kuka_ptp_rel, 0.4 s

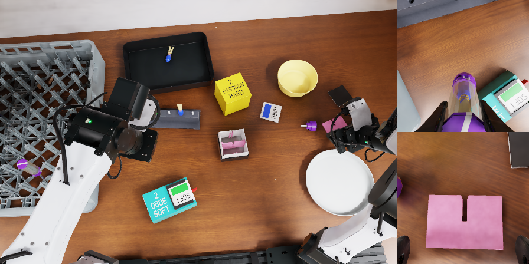R joints -40 108 57 -22 -29 -55, 336 -420 23, 51 21 -83, 36 -93 -2, 84. L joints -23 83 79 -71 -2 -3, 277 131 207, 25 -8 -97, -34 -94 -1, 26. Camera 21 11 915, 36 -2 -93, -8 -100 -1

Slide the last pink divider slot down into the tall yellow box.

R: PTP_REL {A1 0.79, A2 1.53, A3 -0.16, A4 2.08, A5 0.24, A6 0.84}
R: GRIP(84.0)
L: GRIP(0.0)
